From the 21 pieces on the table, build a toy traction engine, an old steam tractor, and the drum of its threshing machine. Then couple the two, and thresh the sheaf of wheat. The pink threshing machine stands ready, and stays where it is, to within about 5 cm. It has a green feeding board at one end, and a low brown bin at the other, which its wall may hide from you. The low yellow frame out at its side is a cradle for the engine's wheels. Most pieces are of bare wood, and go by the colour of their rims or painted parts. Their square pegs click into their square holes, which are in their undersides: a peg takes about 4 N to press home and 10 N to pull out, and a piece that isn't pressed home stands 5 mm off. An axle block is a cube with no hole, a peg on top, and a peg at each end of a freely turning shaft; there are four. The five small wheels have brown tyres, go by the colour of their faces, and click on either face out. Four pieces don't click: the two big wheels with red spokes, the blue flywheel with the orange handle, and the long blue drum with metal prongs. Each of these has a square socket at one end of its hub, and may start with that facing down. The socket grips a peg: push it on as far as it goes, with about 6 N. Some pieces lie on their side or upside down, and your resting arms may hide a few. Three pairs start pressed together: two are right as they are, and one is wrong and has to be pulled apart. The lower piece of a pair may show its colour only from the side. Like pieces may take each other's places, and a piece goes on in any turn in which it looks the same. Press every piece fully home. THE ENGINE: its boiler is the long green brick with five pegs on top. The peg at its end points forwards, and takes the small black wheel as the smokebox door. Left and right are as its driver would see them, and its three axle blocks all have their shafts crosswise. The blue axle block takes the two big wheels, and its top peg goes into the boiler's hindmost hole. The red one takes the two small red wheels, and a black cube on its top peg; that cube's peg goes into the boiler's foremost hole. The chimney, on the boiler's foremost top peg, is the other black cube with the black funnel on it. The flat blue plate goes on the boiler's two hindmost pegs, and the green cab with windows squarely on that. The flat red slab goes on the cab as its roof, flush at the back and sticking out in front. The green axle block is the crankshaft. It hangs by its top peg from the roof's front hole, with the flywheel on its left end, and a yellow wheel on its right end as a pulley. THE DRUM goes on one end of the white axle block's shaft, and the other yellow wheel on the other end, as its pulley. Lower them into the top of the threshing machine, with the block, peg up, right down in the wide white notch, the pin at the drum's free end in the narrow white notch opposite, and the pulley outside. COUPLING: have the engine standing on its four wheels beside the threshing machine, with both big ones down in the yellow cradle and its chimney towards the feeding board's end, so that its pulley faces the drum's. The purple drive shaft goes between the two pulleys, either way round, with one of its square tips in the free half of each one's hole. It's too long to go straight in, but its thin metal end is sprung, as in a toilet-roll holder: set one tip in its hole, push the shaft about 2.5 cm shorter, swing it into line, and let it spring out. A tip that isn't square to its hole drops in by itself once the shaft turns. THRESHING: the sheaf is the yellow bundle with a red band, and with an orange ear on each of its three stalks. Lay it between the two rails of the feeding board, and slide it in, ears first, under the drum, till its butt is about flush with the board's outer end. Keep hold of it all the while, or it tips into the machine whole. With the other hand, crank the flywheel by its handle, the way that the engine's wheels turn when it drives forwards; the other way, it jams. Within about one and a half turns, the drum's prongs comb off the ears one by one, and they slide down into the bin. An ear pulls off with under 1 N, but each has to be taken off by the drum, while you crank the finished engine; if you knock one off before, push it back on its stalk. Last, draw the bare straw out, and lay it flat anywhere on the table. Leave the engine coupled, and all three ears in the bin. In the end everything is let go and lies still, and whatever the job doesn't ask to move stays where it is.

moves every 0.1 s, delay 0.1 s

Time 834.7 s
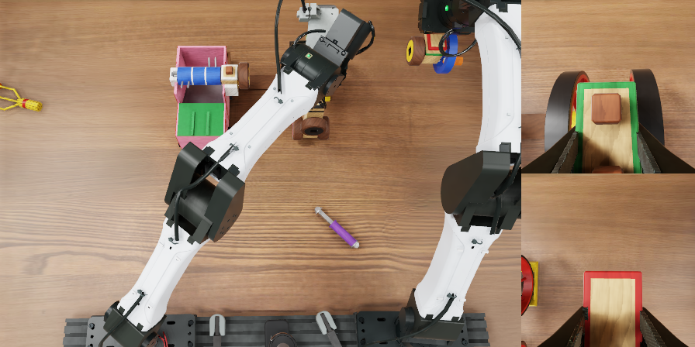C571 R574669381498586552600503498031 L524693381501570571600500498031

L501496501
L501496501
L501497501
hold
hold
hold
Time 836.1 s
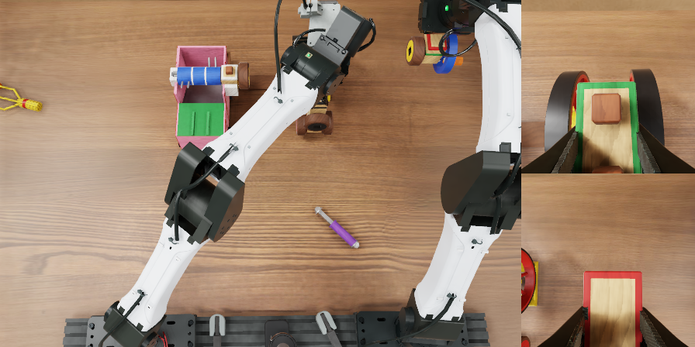C571 R574669381498586552600503498031 L526692383503568574600498498031

L495517495497501502490
L496511496
L495510495497501502490
L494510495497501502490
L494510495497501502490
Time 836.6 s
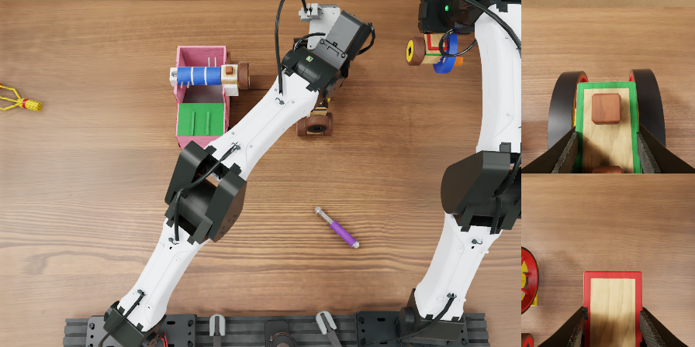C571 R574669381498586552600503498031 L526694383503567574600498498031

L494510495497501502490
L493510494496501502490
L493510495496501502490
L495509496497501502490
L496509497497500502490
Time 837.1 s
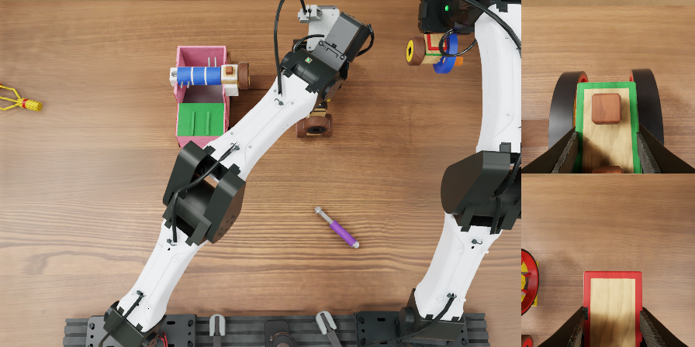C571 R574669381498586552600503498031 L526694382503567574600498498031

L496508499497500502490
L497508499
L497507500
L499506500
L499506500
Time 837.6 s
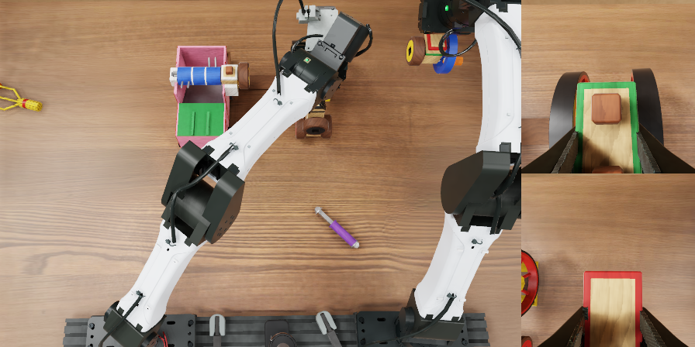C571 R574669381498586552600503498031 L525694382503568573600498498031

L500506500
L500505501
L500505501
L501505501
L501505501
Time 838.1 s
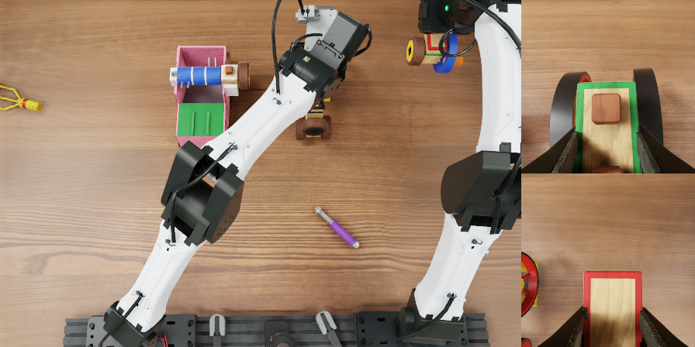C571 R574669381498586552600503498031 L525694382503569572600498498031

L501506501
L501506501
L500506501
L500506500
L500506500
